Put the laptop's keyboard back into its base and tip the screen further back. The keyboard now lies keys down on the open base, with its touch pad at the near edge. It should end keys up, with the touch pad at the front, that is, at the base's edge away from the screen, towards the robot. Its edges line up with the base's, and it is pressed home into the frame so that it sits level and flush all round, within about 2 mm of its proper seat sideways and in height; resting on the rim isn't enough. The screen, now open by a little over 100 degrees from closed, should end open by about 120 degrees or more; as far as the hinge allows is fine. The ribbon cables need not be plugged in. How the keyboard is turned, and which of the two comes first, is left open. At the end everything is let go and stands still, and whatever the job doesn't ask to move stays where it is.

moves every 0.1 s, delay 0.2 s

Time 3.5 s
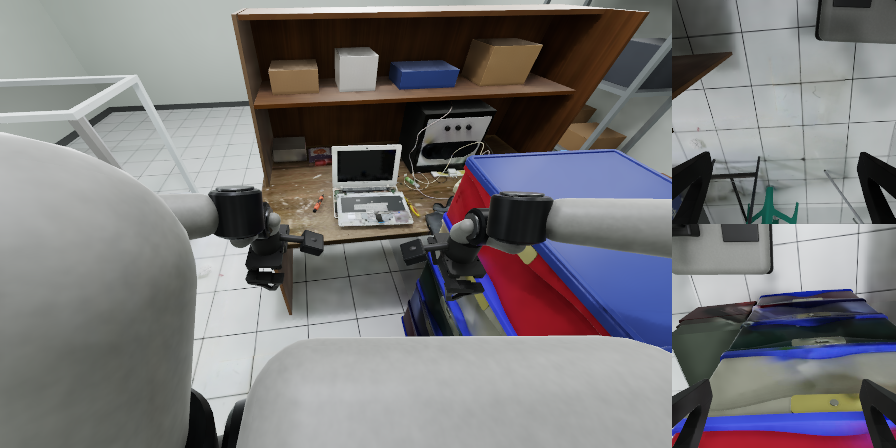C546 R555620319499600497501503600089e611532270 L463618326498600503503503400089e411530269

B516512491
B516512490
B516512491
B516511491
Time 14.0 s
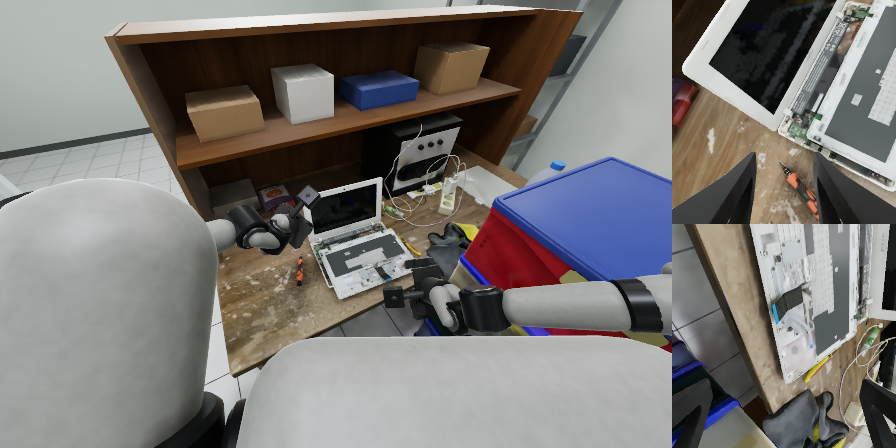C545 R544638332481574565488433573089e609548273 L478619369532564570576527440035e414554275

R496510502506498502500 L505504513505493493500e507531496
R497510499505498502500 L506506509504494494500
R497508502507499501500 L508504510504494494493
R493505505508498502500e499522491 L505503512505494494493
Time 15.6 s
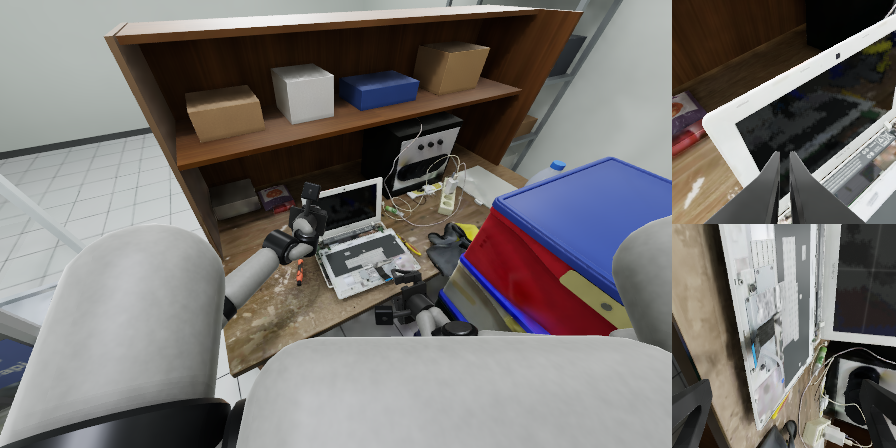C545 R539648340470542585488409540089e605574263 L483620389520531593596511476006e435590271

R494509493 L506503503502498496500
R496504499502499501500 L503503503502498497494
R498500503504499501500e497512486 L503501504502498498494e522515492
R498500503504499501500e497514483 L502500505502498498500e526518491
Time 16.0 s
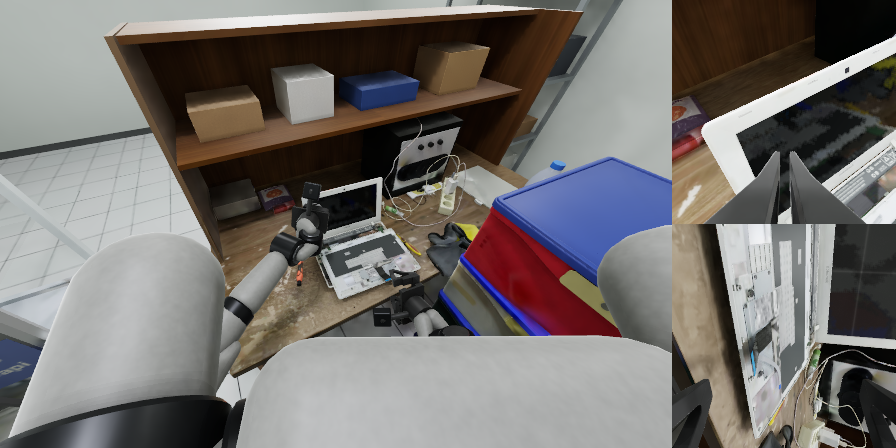C545 R537651339468541585488409539089e604579259 L485621391518528594598507479000e442596269

R496506496 L504504502500498497500
R494509493499499501500 L505500503501498497500
R496504500502499500500e495512488 L503499504502498497500e521510496
R497503501503499500500e494513484 L502501504502498498500e525512494
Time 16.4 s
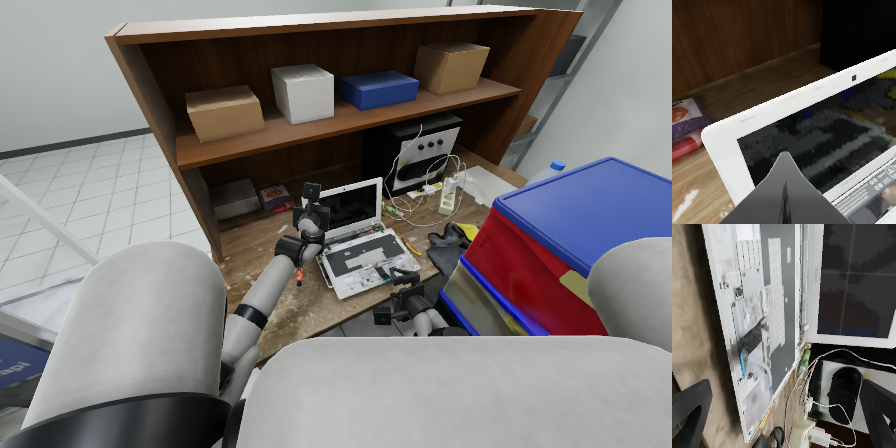C545 R537651340467537587489407535089e602583255 L485621393516525595598505483000e450601267

R497506497501499501500 L503502503502498497500
R493507495 L504501504502498497500
R497504500502499501500 L500501505502498498500e521506497
R498503501503499501500e492513485 L500500505502497498500e524507496
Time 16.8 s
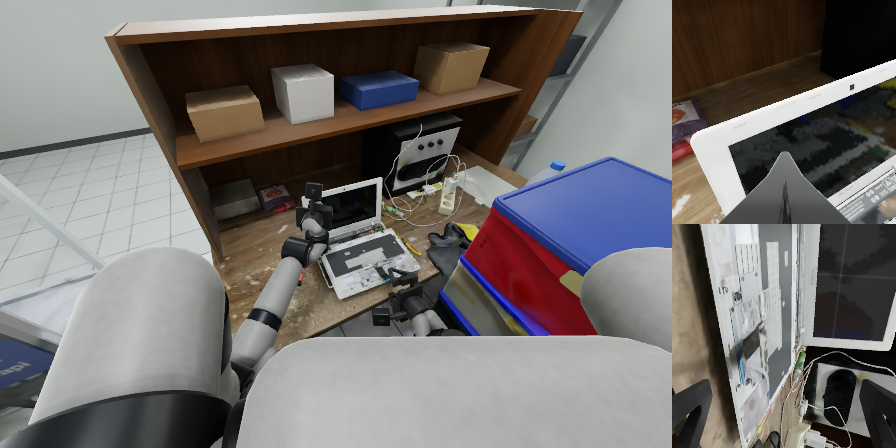C545 R536652341466534588489406532089e600587251 L486622395514522597599502485000e457604266

R499500502e492513481 L503501502501498497500
R497503496 L502501500
R494503494
R498501498
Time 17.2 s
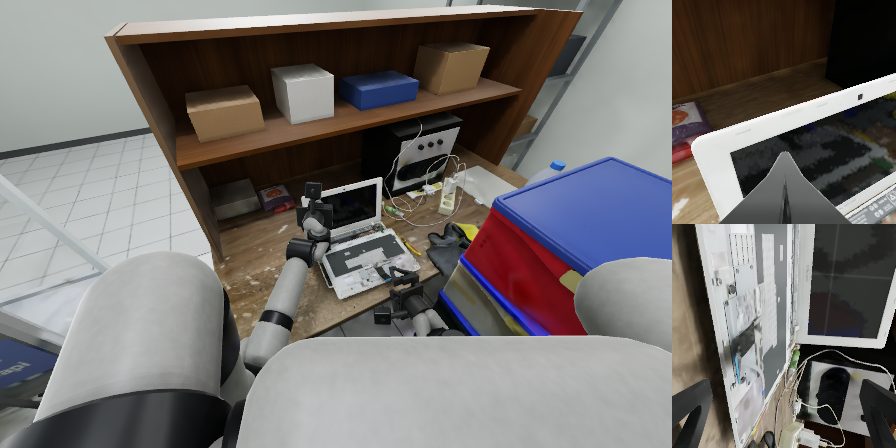C545 R537652342466530589489405528089e599589248 L486622396511520597599500489000e462605266

R498500500
hold
hold
hold
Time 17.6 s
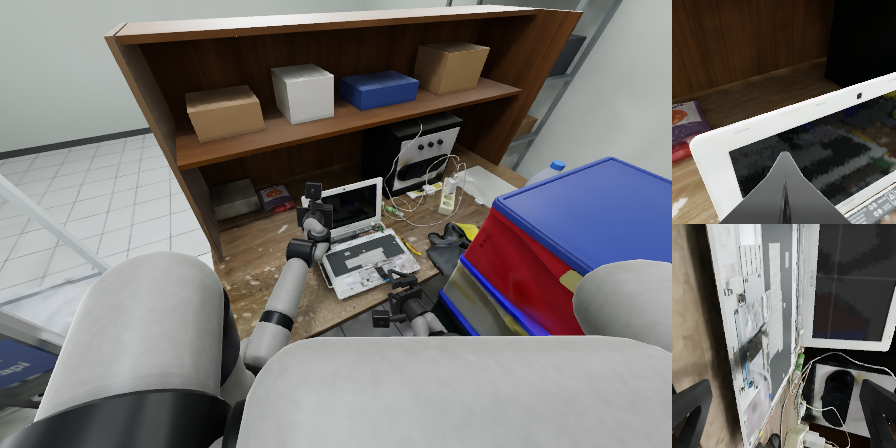C545 R537653341466531589489405529089e598590247 L486622396511520597599500489000e462605266

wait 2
R498501501 L498500506
R497502503 L496501511
R497504503 L494503514
R499506503e491510489 L493496517e512497512
R500504504e491511487 L496496514e514499509
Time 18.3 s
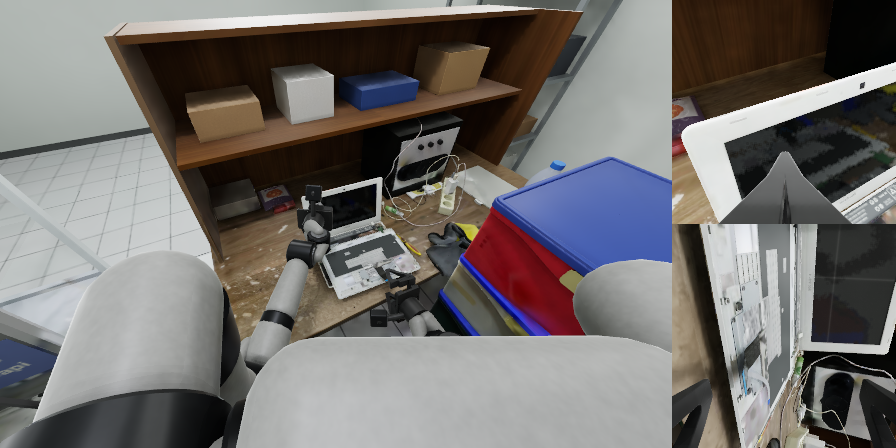C545 R535653342465531589490405529089e597591247 L485625398512522597599500488000e464605268

R500504502 L497498513
R495506499 L496501514
R497505503 L492499517501500501500
R498506504e490509493 L495497516
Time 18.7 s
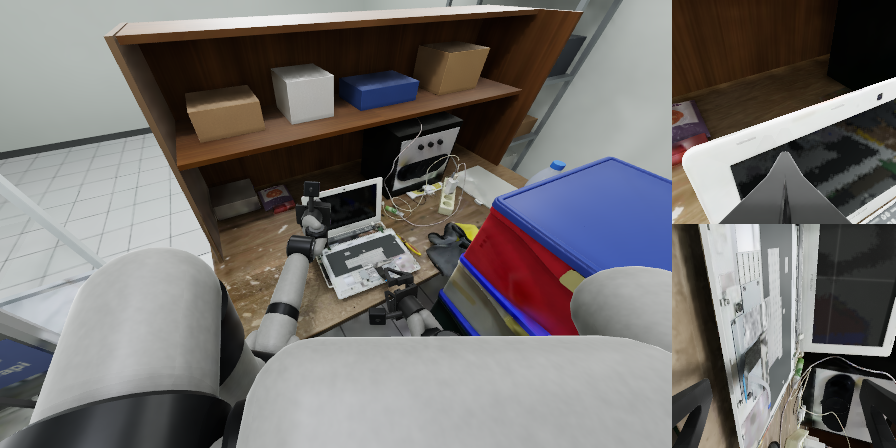C545 R534654344465530589490405528089e594594244 L483626403512521597599500488000e466604272

R498505504e488510491 L495499516
R499506504 L495499515
R496506502 L495499514e507493513
R499506503 L496499513e507494512
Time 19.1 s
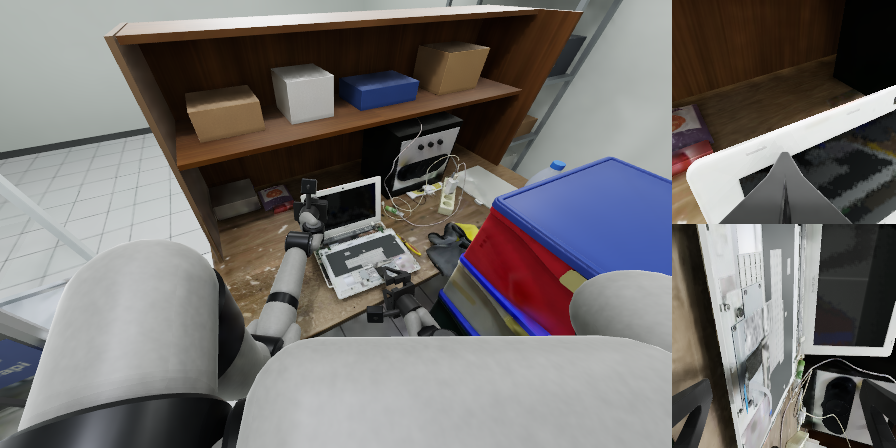C545 R533655346465530589490405528089e591597243 L481627408512521597599501488000e467601277

R500503502e492506494 L496499512
R501502501e493506491 L496499511
R502501500 L496499510
R500502498 L497499509
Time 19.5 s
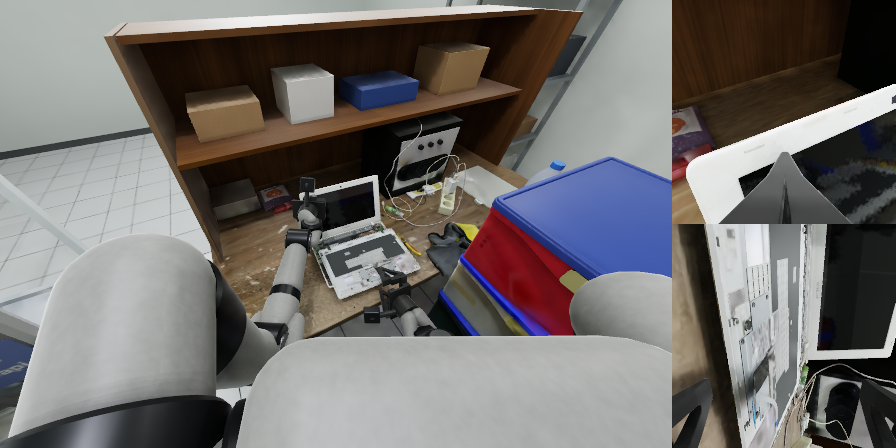C545 R533657347465530589489405528089e588599242 L480629412512521597599501488000e469599281

L497498509
L497498508
Re493504491 L498497507
Re492505489 L498497507
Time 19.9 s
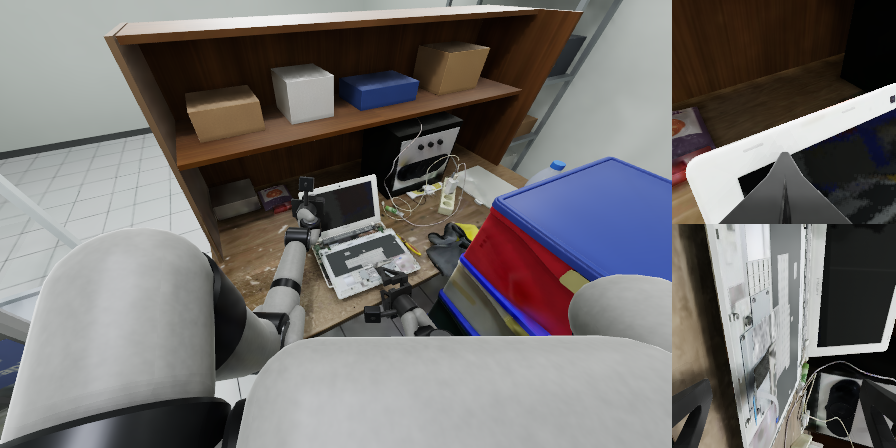C545 R532658346465531589489405529089e587600241 L479630414512521597599501488000e469597284

L498498507
L497498507
L498497507
L498497507
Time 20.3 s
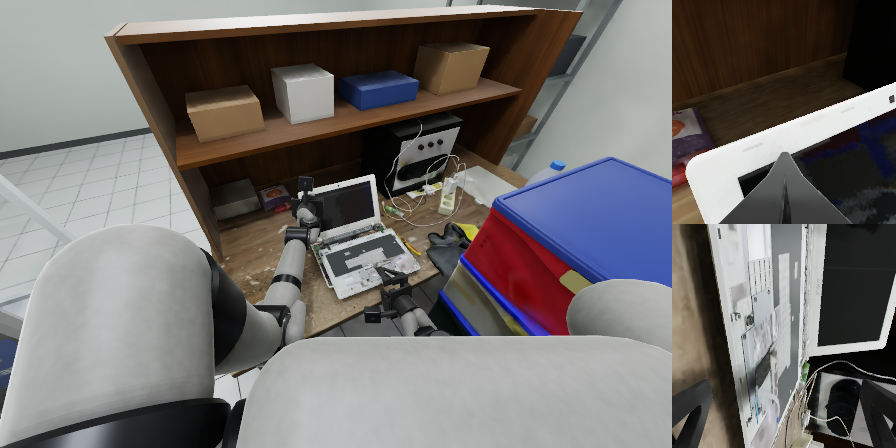C545 R532658346465531589490405529089e585601239 L478631416512521597599501488000e470595286

Re493504492 L498497507
Re492505491 L497498507
L498497507
L497497507
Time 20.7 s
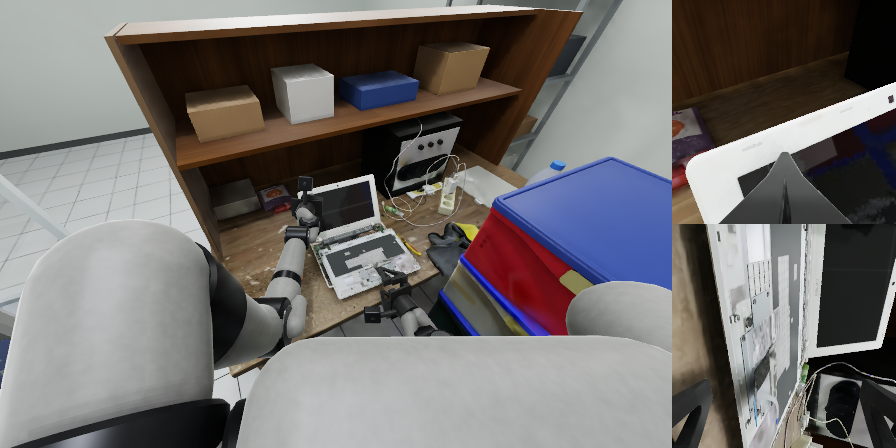C545 R533657346465530589489405528089e585601238 L478632418512521597599501488000e470594288

L498497507
L498496505
Re495502495 L499495504
Re496502495 L499495503
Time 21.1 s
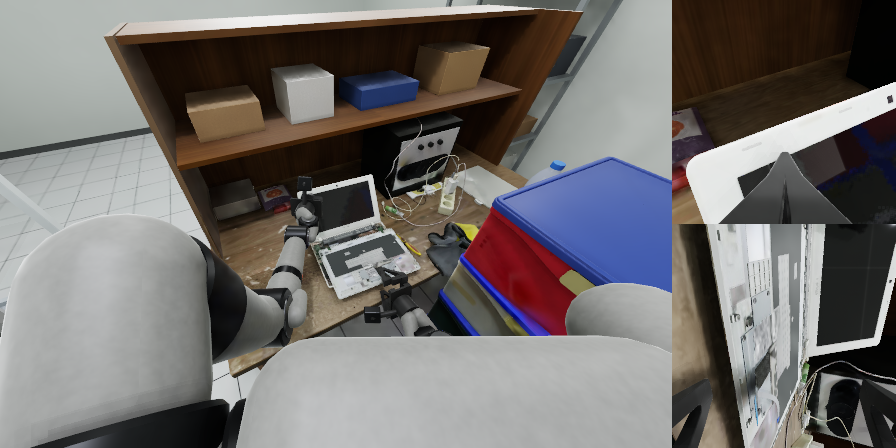C545 R532658346465531589490405529089e584602237 L477633419512521597599501488000e471592291

L499495502
L499496502
L499498502
L499498501
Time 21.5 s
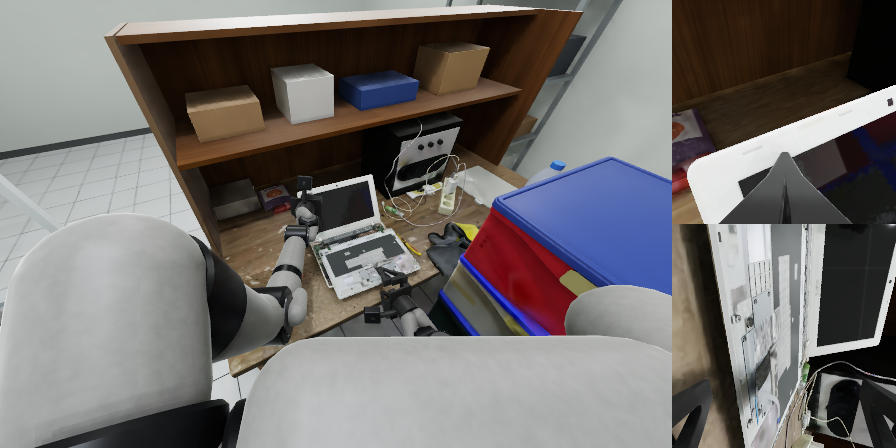C545 R532658346465531589490405529089e583602236 L477632419512521597599501488000e471591291

L500497501
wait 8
R498500502 L499499494499501500500
R496502504 L498497489
R495503505 L497500484499502500500
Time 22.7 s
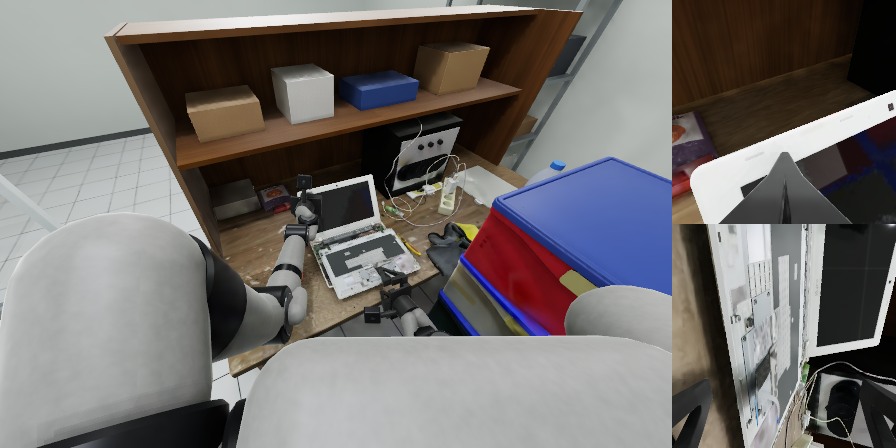C545 R532658346465530589490405529089e582603236 L477630420512520597599501488000e470593289

R496504504 L497508481497502500500
R494502505 L498507481497502500500
R493503504e490505501 L499502484
R494502504e490505500 L500501484498502499514
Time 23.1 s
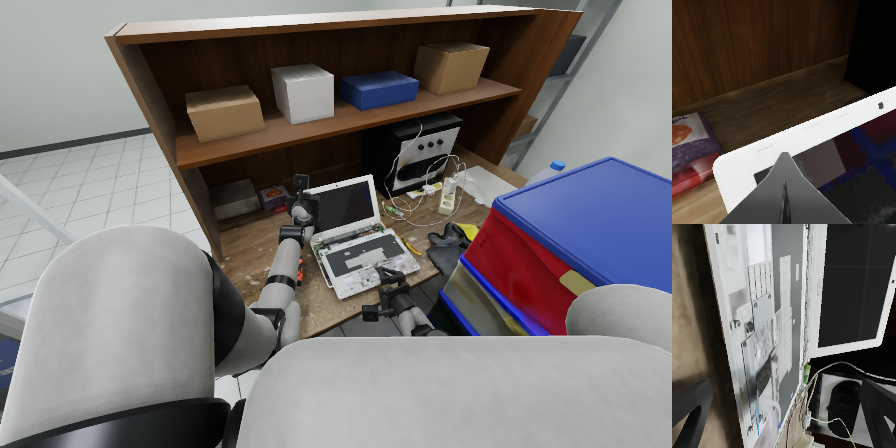C545 R531659348466531589490405529089e580604237 L475628414513521597599501486000e467598283

R498501506 L500502484498502500507
R498503504 L500501484498503500506
R497502505 L500501484497503500500
R497501506 L499500483497502500500
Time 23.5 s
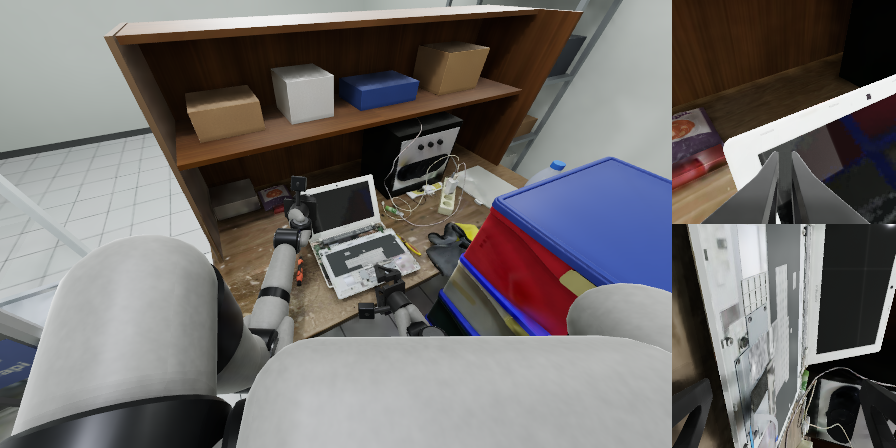C545 R529660349465531589490405529089e577605238 L475626409516522596599501484006e464601276

R497501507 L501500483498503500500
R497501506 L501500484498503500509
R497500506e492503501 L500499485497503500509
R497500506e491503501 L501497485497504499506
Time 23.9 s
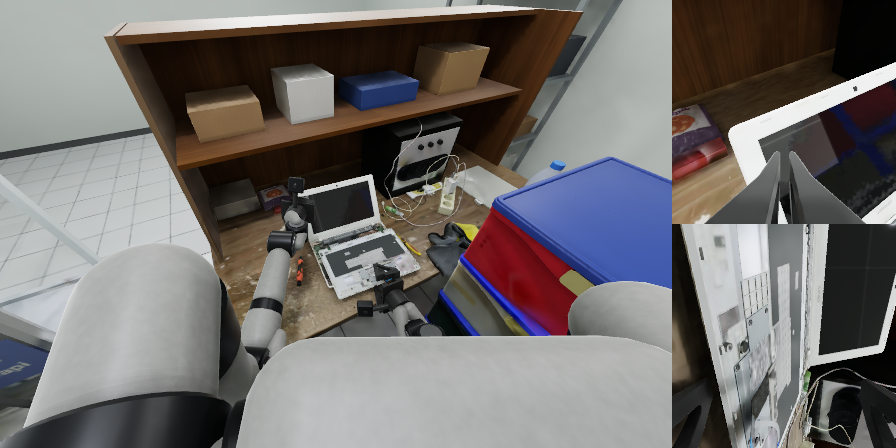C545 R528660352466530589490405529089e576606240 L474624403518524595598501481008e461603271

R499500506 L501496485497504500500
R498502504 L500498485497503500500
R498501505 L500498485497503500500
R498501504 L500499488498503500500
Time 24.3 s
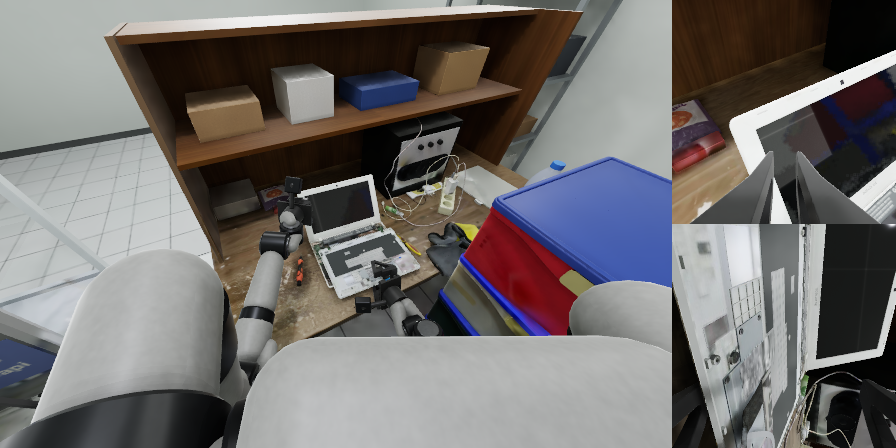C545 R527660354465530589490405529089e574606241 L474621398522527594597500477013e458605266

R498498503500500500483 L500498489498503500516
R499498501500500500483 L500498488497503500516
R500498500500500500491 L499495487497504500509
R500497500 L497494487497504500500
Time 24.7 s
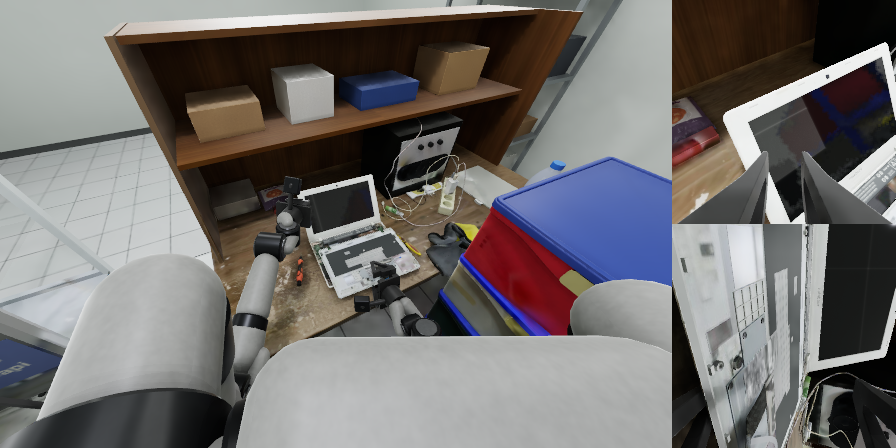C545 R527660354465531588490405530071e573607241 L475619393527529592596500472028e455605262

R500496501e496501496 L497495486497503500500
R500496501e495502496 L499495486497503500500
R501496501 L499496488497503500500
R498496500501499500483 L498496488497503500516
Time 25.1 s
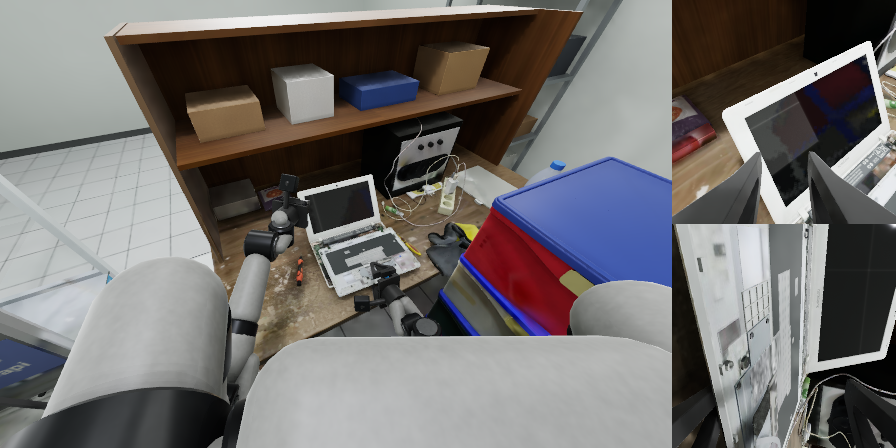C545 R527659355465531588489405529071e572607241 L474615389531532590595499468028e451605259

R499496500501499500483 L498495487497504500516
R500496500501500500491 L499495486497504500509
R500495501 L499495487497504500500
R500496501 L500495487497504500500
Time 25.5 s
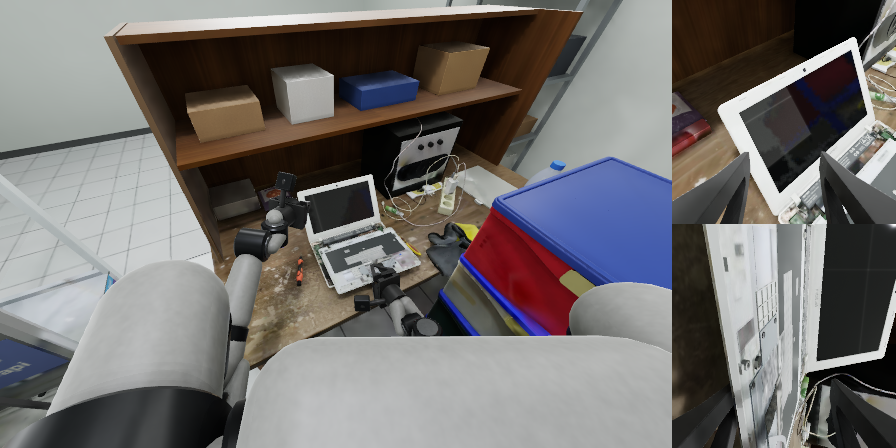C545 R526659355465531588490405529053e572607240 L474612384535535587593498463043e448604257

R500496501 L499494487497504500500
R500496500 L499495488498503500500e486495494
R500496500500500500482 L499495488498503500516e486494494
R500496500500500500482 L497495487497503501516
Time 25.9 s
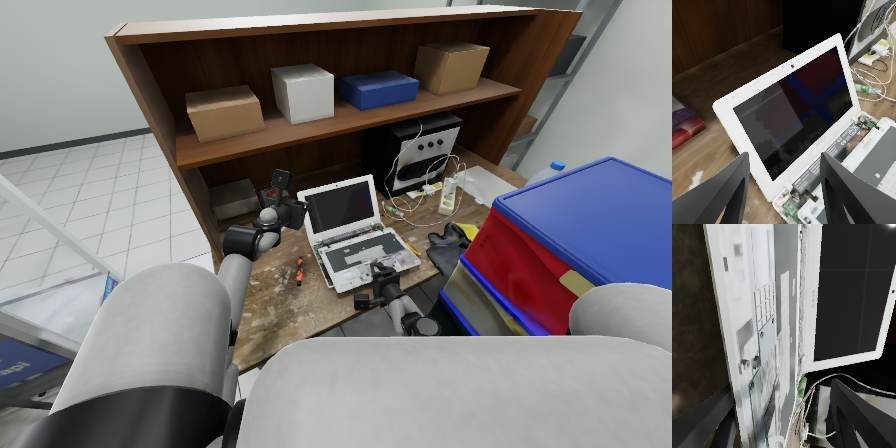C545 R526658355465531588490405529050e572607239 L474608379540537584591497458046e444603255

R501496500501500500491e497501496 L497494487497503501510
R501496500e496501496 L500494487497504500500
R501497500 L499495487497504500500
R498496500 L499494487497504500500
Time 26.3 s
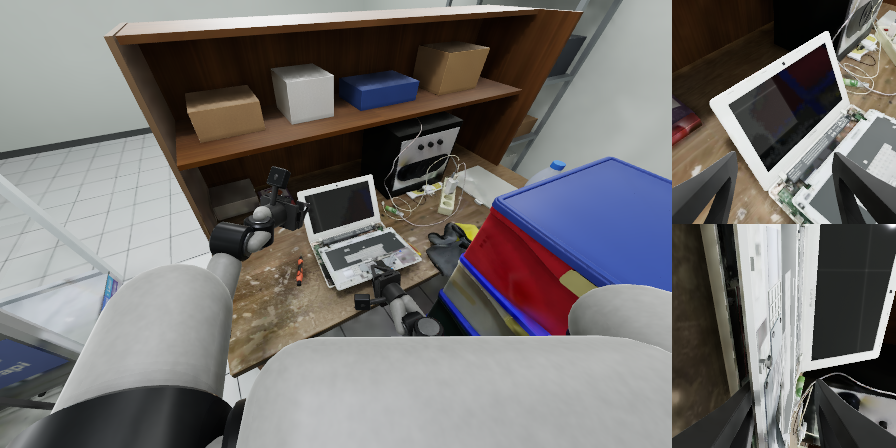C545 R527657354465531589489405529036e572607239 L473605374543540581589496454058e440602253

R499496501 L500495488497503500500
R499496501500500500482 L500495487497503500516e487493496
R499496500500499500482 L499494487497504500516e485492495
R499495500501499501491 L497494487497503501509
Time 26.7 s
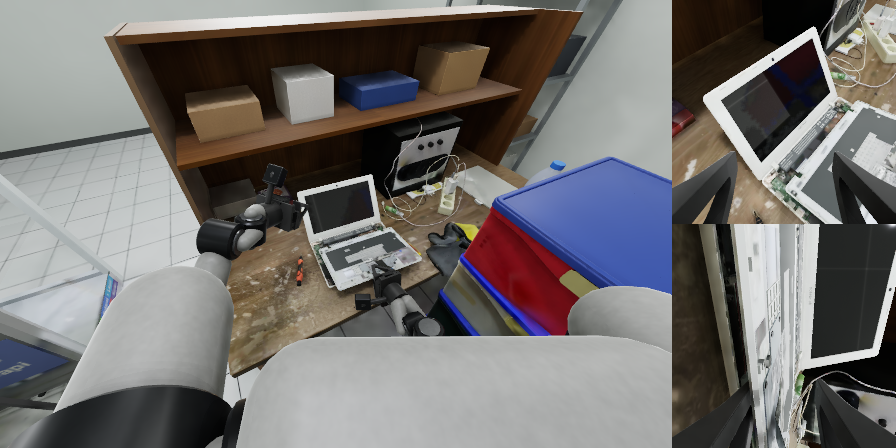C545 R527656354465531588489405529028e572607238 L474602370548542578586494450065e438600252

R500496500 L499494487497503500500
R500496500 L501494487497504500500
R501496500 L499495488497504500500e488492496
R501496501 L500495489498503500500e481486496
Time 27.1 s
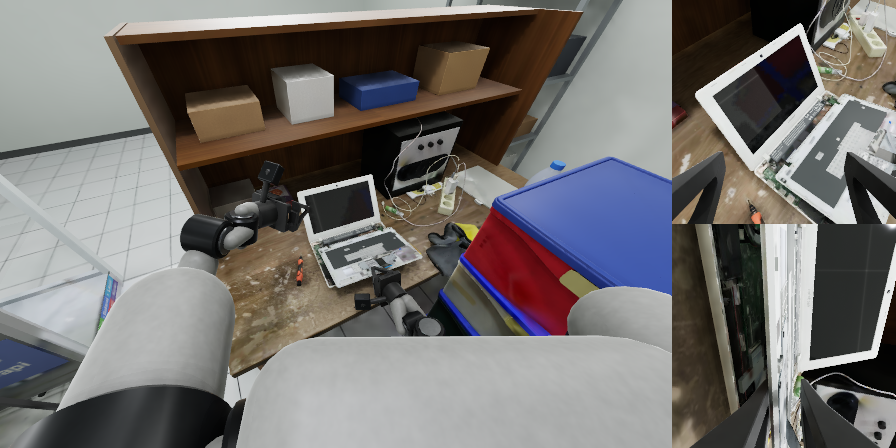C545 R526655354465531588489405529018e572607238 L473598366550544574585494447073e433598250

R501497501 L499499492
R501497500500501500482 L498499493498502501516
R501497500500501500482 L498497493498502501516
R500497500501500500494 L497495493499502501510
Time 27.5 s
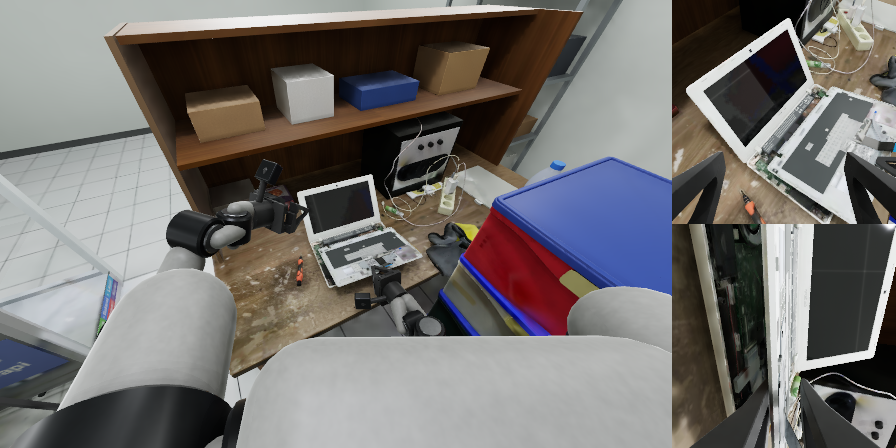C545 R526655354465531588489405529006e572607237 L473597362553546571582491444080e427593249

L498496494499502501500
R501499500 L498498494
L499498494498501500500
Re497501497 L498499495
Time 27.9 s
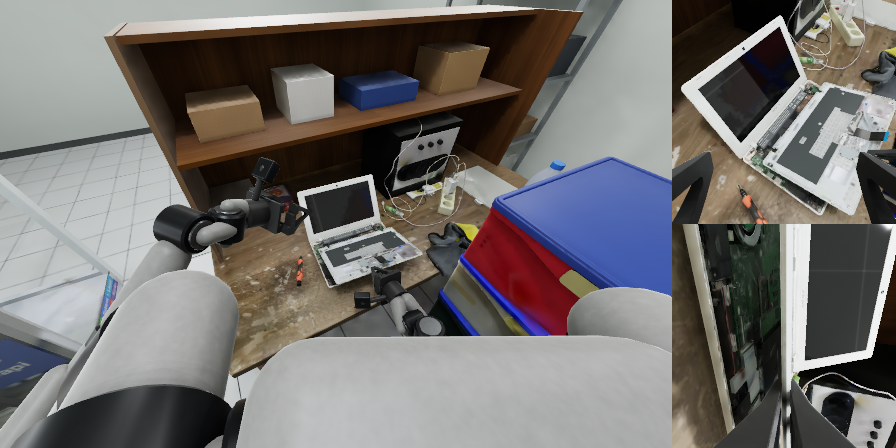C545 R526654354464530588489405528004e572607237 L473595359555547569581491442088e420587249

R501499499e497501497 L499499495499501501500e487483498
R502499500 L498499495
L498499496499501501500
L499500495e492487499
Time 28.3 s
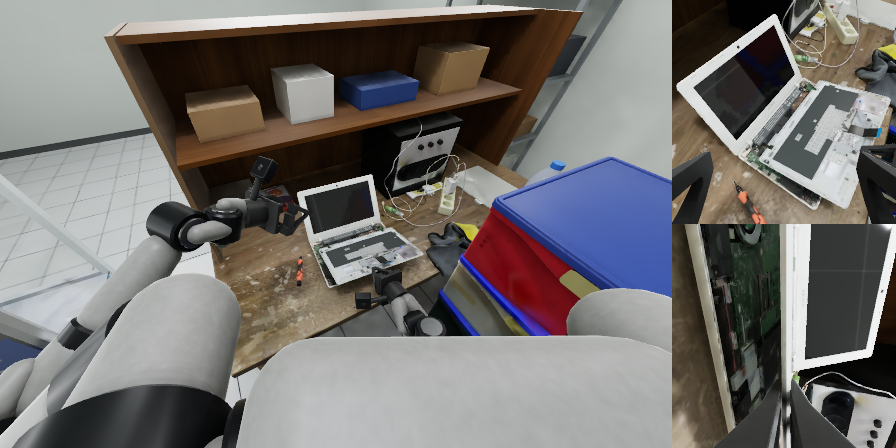C545 R527654354464530588490405528004e571607236 L473593357556549567580491440088e414579248

R499498500 L499499495498501500500
L498499496e492486499
L499499496499501500500
R500498500 L498499495
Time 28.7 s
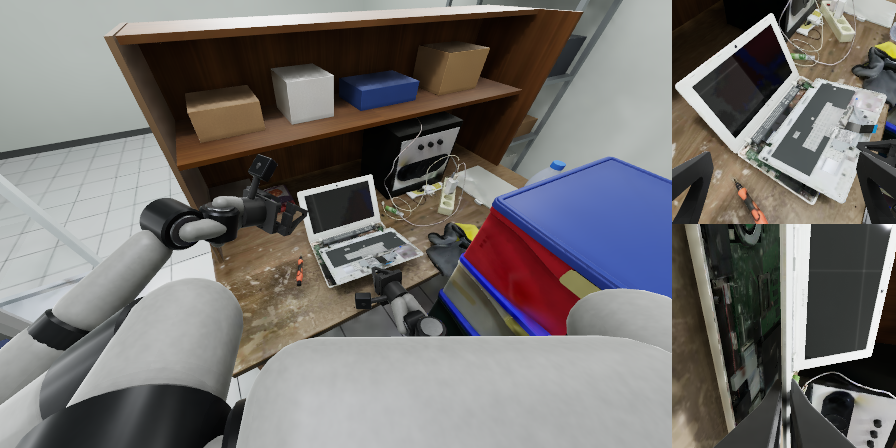C545 R527654354464530588489405528004e571607236 L473592356557549566579490439088e410573248

R500498500 L499499495499502500500
L499501495e496490499
L500502497
L500503498
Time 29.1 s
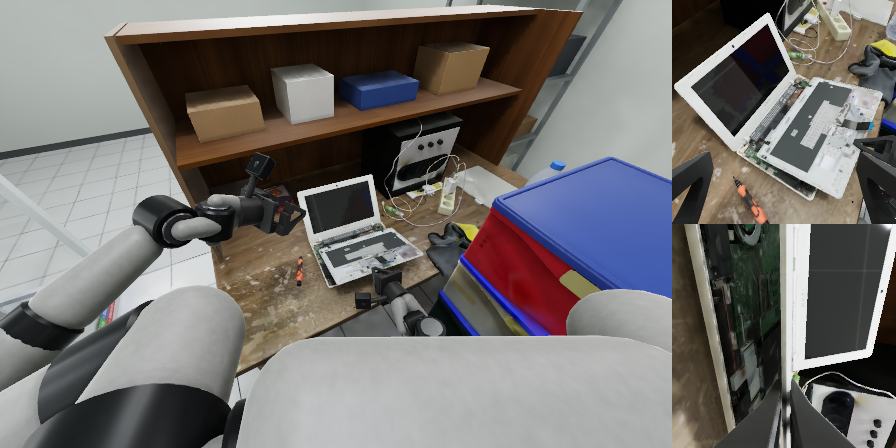C545 R526654354464530588489405528004e571607236 L472591355557550565578491438088e408568247

L500501499
hold
hold
hold
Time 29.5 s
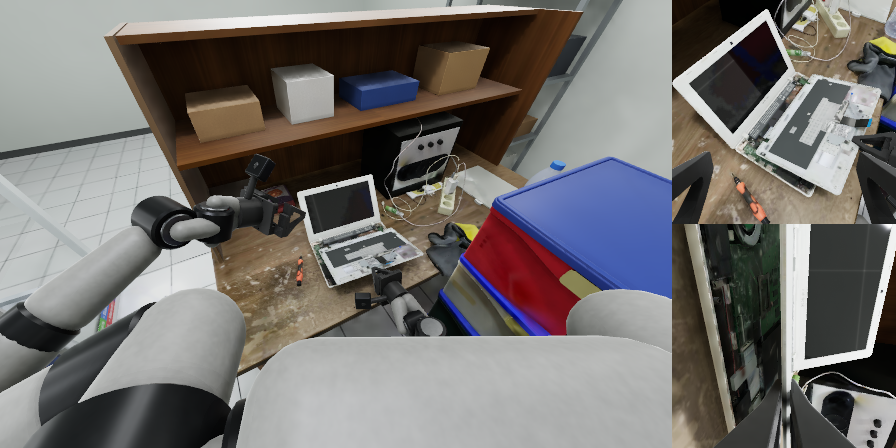C545 R526654354465530588490405528004e571607236 L472591354558550565578490438088e408567247

R501493500501500501496
R501487501502500501496
R500484501504500501496
R501483502504500501496
R501483501504500502496
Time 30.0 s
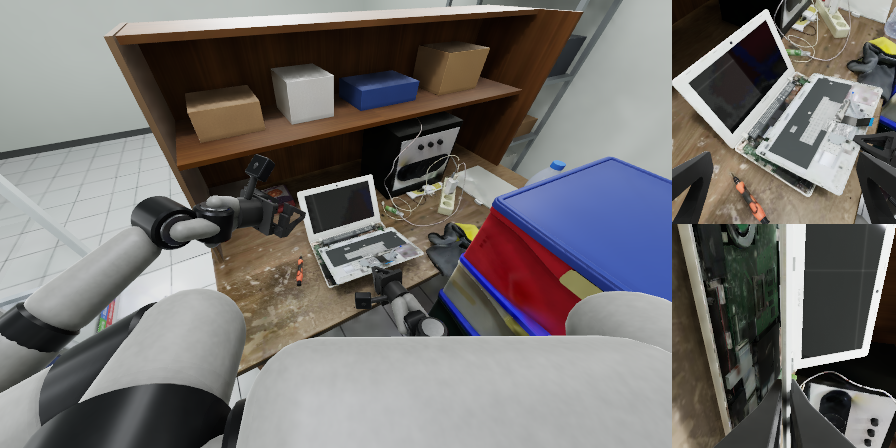C545 R526650354464529589490404527004e572607235 L472591354558550565578490438088e408567247

R501488501503500502496
R501488501504500502496
R501484501505500503496
R501480502507500503496
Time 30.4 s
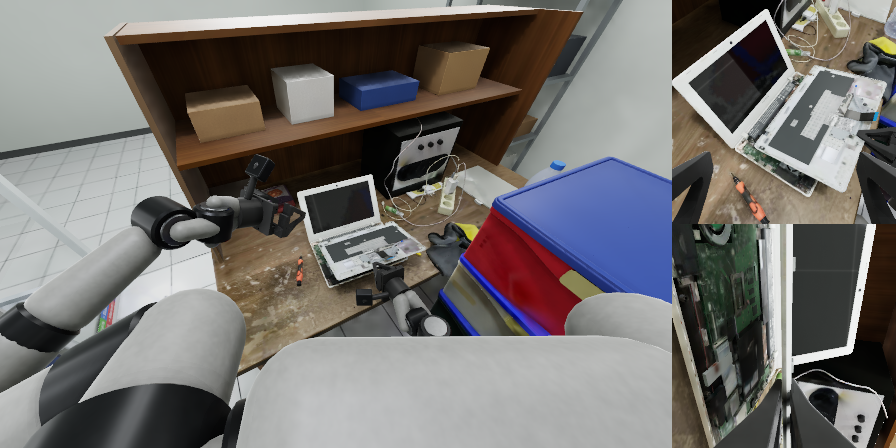C545 R527647354464526590491403524004e572607234 L472591354558550565578490438088e408567247

R501480502507500503496
R501481501506500503496
R501485501505500502496
R501484501505500502496
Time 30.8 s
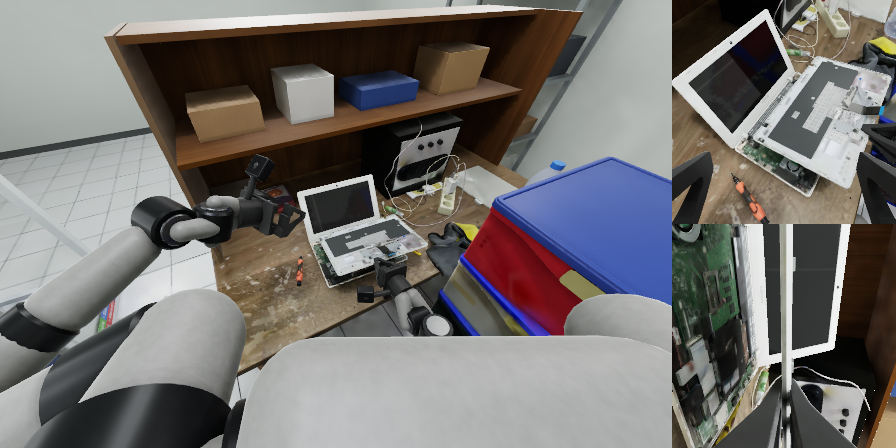C545 R527640354464519591493402517004e573606233 L472591354558550564578490438088e408567247

R501483501506500503496
R502480502508500504496
R502480502507500503496
R501480502507500503496
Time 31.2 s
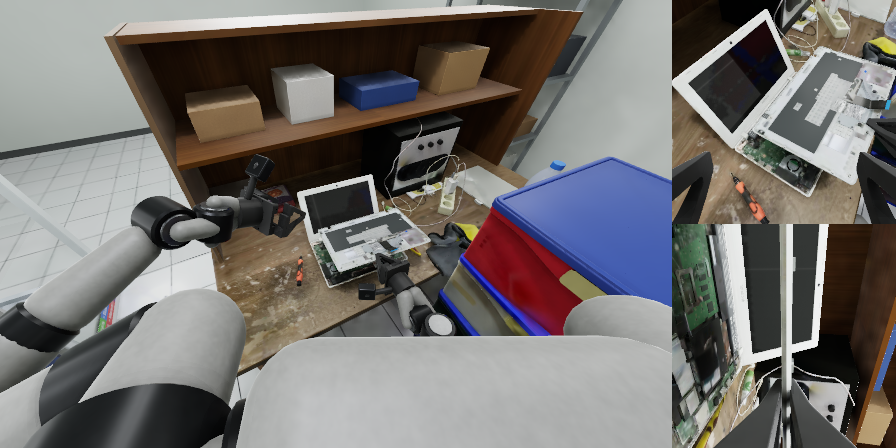C545 R528634355464511592496401510004e573606232 L472591354558550564578490438088e408567247

R500481502507500503496
R501483501506500503496
R501480501507500503496
R502479502508500504496
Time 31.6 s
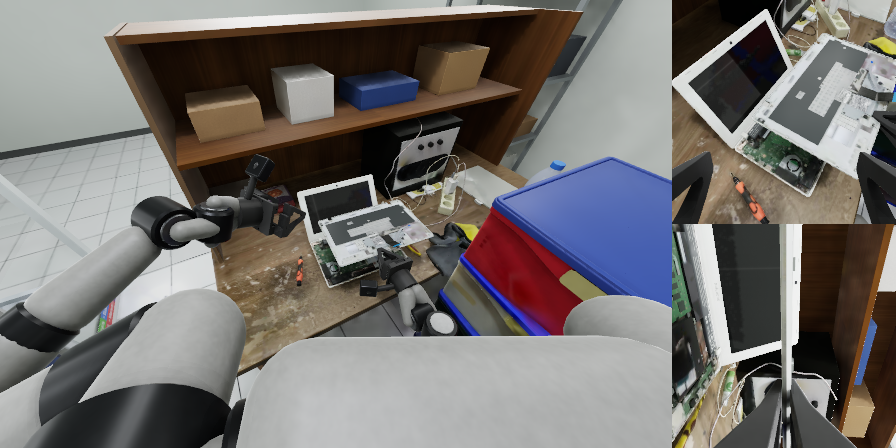C545 R528630355464505593498400505004e573606232 L472591354558550564578490438088e408567247

R501481501507499504496
R501481502507499503496e493502499
R501480502507500503496e491503499
R502480502507501504496
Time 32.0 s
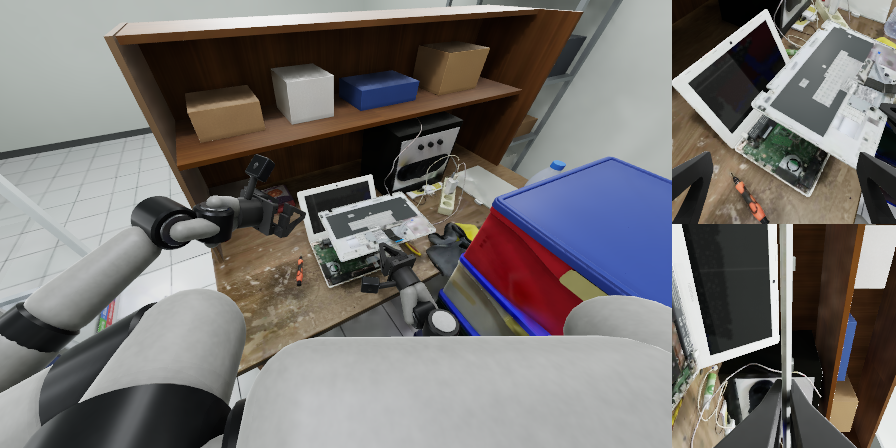C545 R529624355463497593502400497004e573606232 L472591354558550564578490438088e408567247

R500480501507500504496
R501479501508500503496
R501478502508500503496
R501478503508500503496e491503501
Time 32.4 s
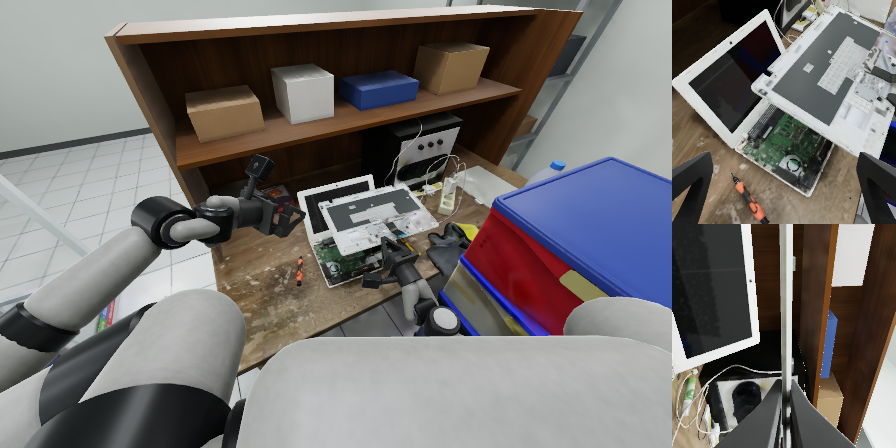C545 R530618356464489593505401490004e571607232 L472591354558550564578490438088e408567247

R502479503507500503496e489503501
R502485501498497520496
R500493499489492536496
R499498500482490546496
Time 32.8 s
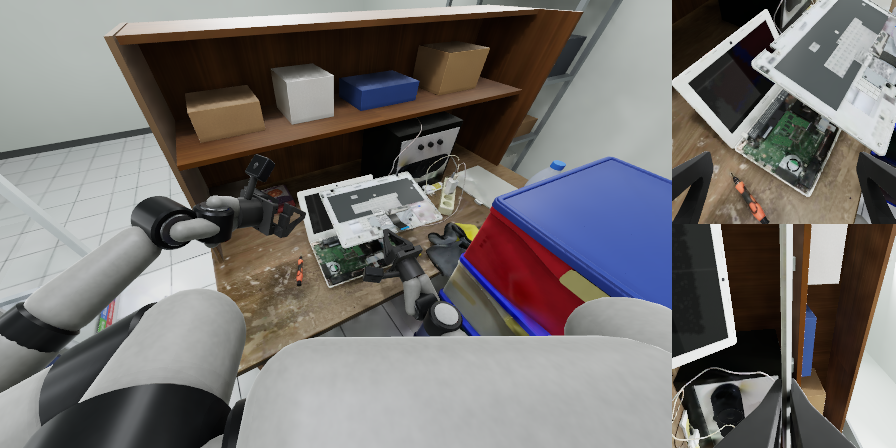C545 R530612356464481591516402486004e568608232 L472591354558550564578490438088e408567247

R499501501480489550496
R499499500480488552496e483503494
R500499500480488552496e486502493
R500498500480489552496
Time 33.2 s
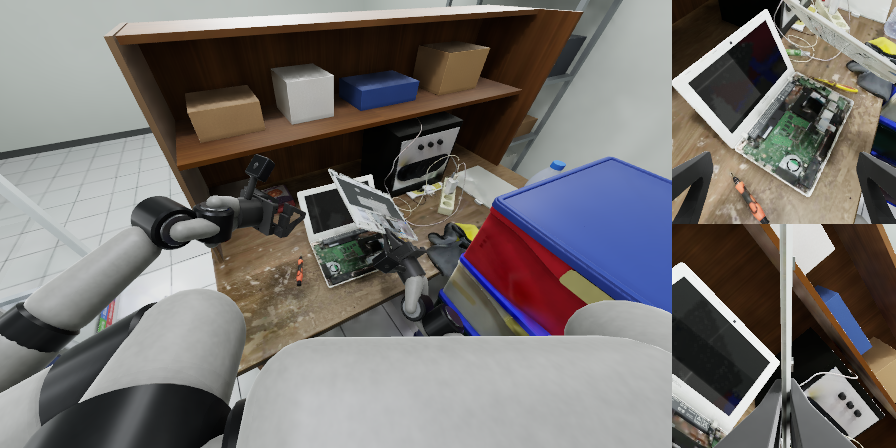C545 R530612356463481591576437517004e564609230 L472591354558550564578490438088e408567247

R498499500479488552496
R496497499480488552496
R497495499481488552496
R497495499481488552496e500499496
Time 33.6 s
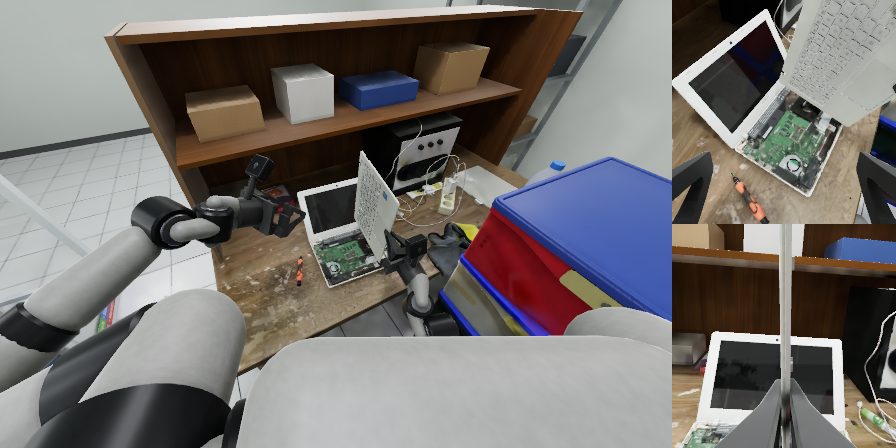C545 R531613357464481591591513538004e561609227 L472591354558550564578490438088e408567247

R498495499481488552496e502499498
R498495500481488551496
R498495500481488551496
R499495501483490547496
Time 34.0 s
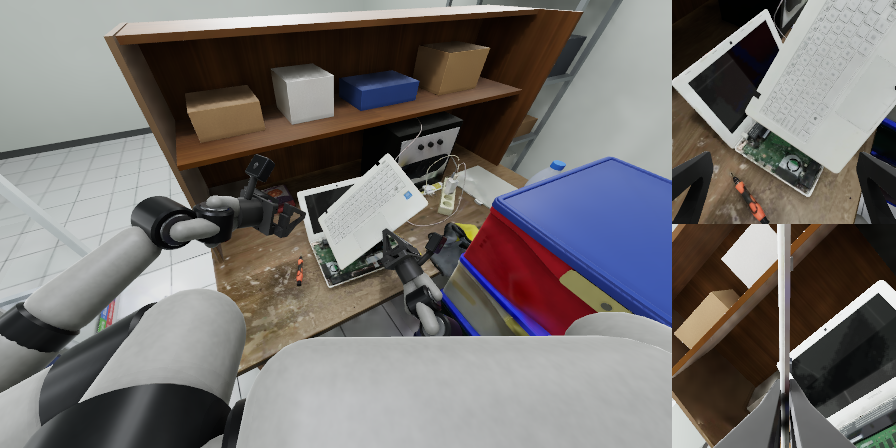C545 R530613356463481591547581536004e559609226 L472591354558550564578490438088e408567247

R501496502484491542496
R501505502488495523496e501501505
R501510504492499504496e507500504
R501513504493500497496
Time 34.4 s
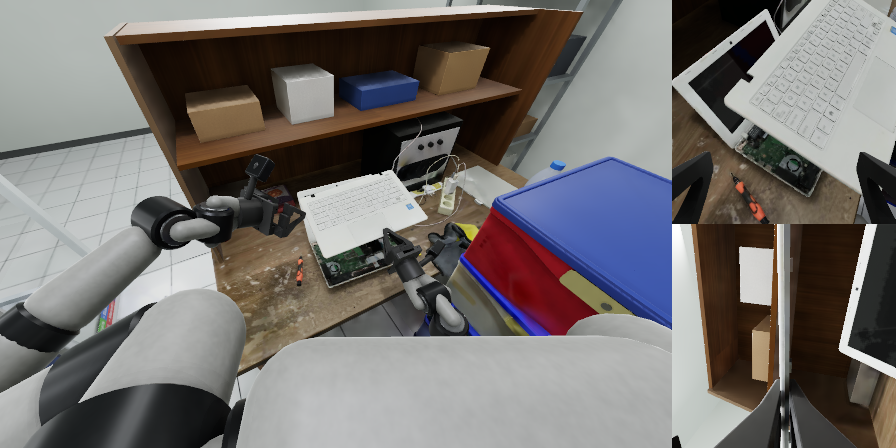C545 R530613356463481591492598517004e556609226 L472591354558550564578490438088e408567247

R498513503493500498496
R499512504493500499496
R499512504493500498496
R499511505493499498496
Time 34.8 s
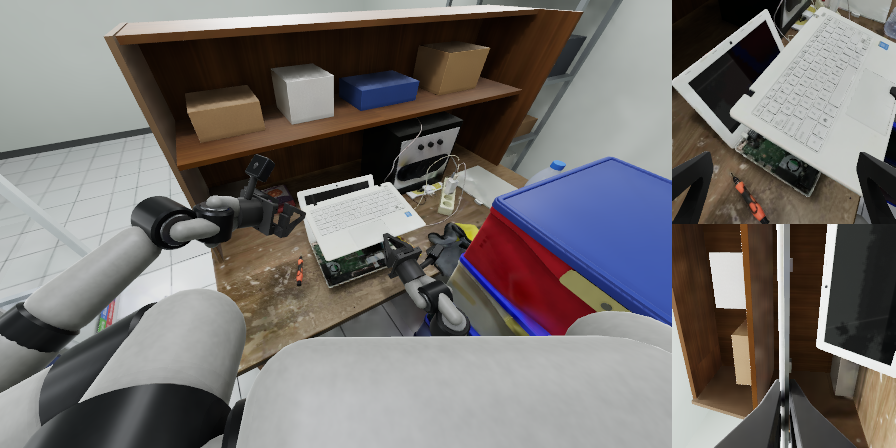C545 R531619357463493593498600507004e557610227 L472591354558550564578490438088e408567247

R499512505494500498496
R500512505494500499496
R499512504493500499496e506500507
R500511504493500498496e507500508
